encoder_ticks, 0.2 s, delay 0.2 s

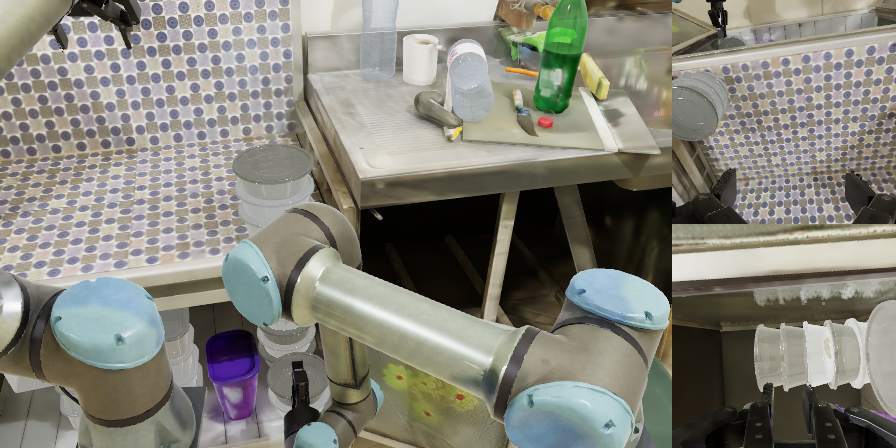R joints 143 0 98 -105 138 -270, 387 100 233, 99 8 7, 6 7 -100, 27. L joints 73 -127 111 -102 -83 -16, 368 369 953, 47 -1 -88, -2 100 -2, 88. Camera -562 66 1242, 83 -4 -55, -5 -100 0
3676,2047,3161,853,3619,-1029,27,2883,602,3316,882,1105,1870,88

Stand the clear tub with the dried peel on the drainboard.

3634,2100,2898,1034,3701,-1107,27,2883,602,3316,882,1105,1870,88
